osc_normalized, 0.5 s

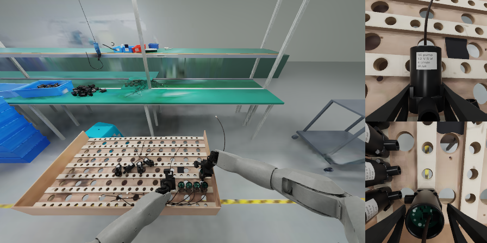R 590 -96 72, -1 31 -95, 100 1 -1, 65. L 549 149 32, 68 -8 -73, 2 -99 13, 45. Base. Camera 157 59 927, 77 0 -64, 0 -100 0

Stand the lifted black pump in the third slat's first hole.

[-0.038, 0.030, 0.311, 0.010, 0.016, -0.003, -0.46, -0.013, -0.069, 0.339, 0.014, -0.110, -0.082, 0.23, 0.000, 0.000, 0.000]
